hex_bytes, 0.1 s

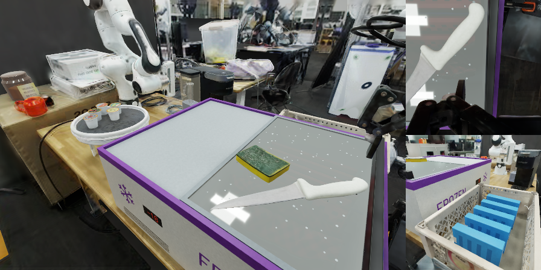R 291 183 218, 0 100 -1, 78 -1 -63, 88. Camera 553, -1 50 87, 100 1 0

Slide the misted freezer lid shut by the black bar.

done
